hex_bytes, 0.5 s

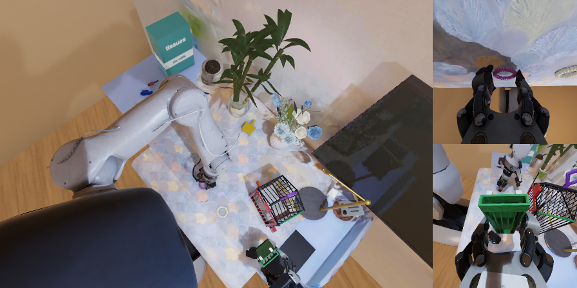R 175 807 -89, -54 30 79, 78 -16 60, 68. L -55 1000 190, -24 95 -19, 63 0 -78, 44. Camera 1020, 0 93 36, 100 0 0

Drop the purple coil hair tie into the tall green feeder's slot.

8008008008008008009246E8A8D4E870FA52AF6B91
